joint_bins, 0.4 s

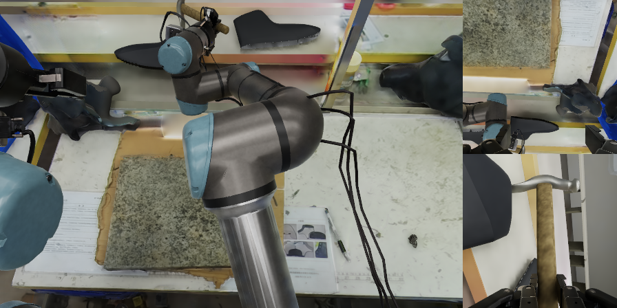R joints 108 -34 68 -185 -123 -251, 881 47 168, 87 -29 -41, 38 -16 91, 25. L joints 72 -127 111 -104 -82 -17, 375 285 443, 51 -2 -86, 0 100 -2, 87. Camera 10 8 859, 52 -1 -85, -1 -100 0

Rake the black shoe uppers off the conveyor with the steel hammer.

130 119 146 120 126 129 1 128 128 128 128 128 128 254
